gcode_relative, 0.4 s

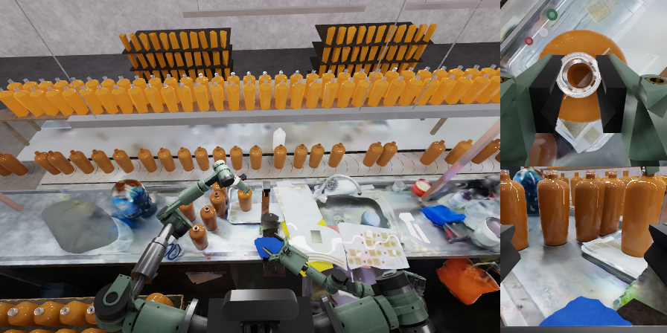R 347 -60 144, 64 77 -4, 77 -64 0, 75. L 619 58 197, 25 -28 -93, -74 -67 0, 21. Camera -86 8 1276, 62 1 -78, -1 -100 -2

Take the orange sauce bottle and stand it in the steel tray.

T1 G91 G1 X0.0 Y0.0 Z0.0 A0.0 B0.0 C0.0 S74.9
T2 G91 G1 X0.0 Y0.0 Z0.0 A0.0 B0.0 C0.0 S60.1
